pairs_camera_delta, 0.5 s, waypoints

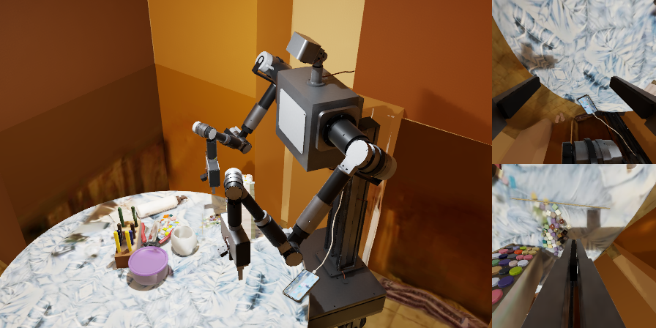R -142 118 2066, 0 83 56, -17 -55 81, 0. L -32 320 1473, 1 84 55, -33 -52 79, 82. Camera 1386, 0 -83 -56

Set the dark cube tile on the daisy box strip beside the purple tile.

R: position x=+8 y=+46 z=+16 rotation rx=+0.2 ry=+20.7 rz=+14.1 grip=+13 | L: position x=+0 y=+0 z=+0 rotation rx=+0.0 ry=+0.0 rz=-0.1
